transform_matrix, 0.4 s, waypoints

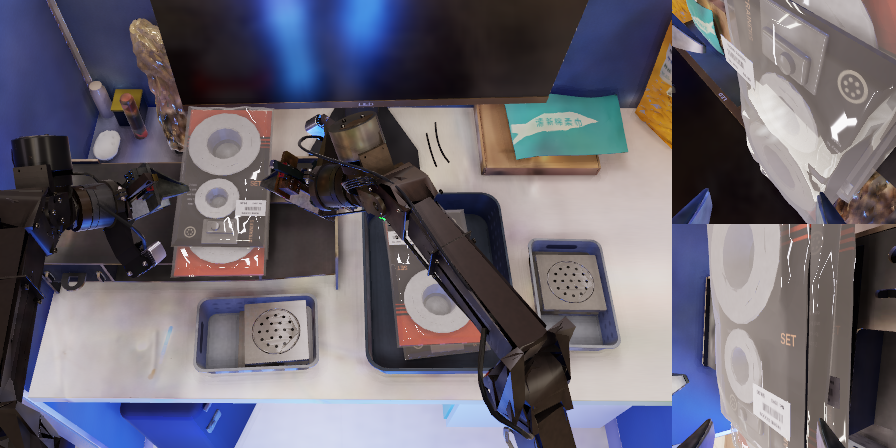R 519 31 225, 41 71 -57, 1 -63 -78, 50. L 517 182 243, 42 -73 -54, 14 64 -76, 52. Camera -7 3 1005, 51 -5 -86, -11 -99 0
right matrix: 0.910 0.014 0.415 0.519 -0.314 -0.631 0.710 0.031 0.271 -0.776 -0.570 0.225; gripper: 0.050
left matrix: -0.898 0.137 0.418 0.517 -0.242 0.640 -0.729 0.182 -0.368 -0.756 -0.541 0.243; gripper: 0.052

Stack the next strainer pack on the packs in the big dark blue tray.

right matrix: 0.890 0.005 0.455 0.532 -0.346 -0.644 0.683 0.034 0.297 -0.765 -0.572 0.224; gripper: 0.051
left matrix: -0.903 0.140 0.405 0.533 -0.231 0.637 -0.735 0.196 -0.361 -0.758 -0.543 0.231
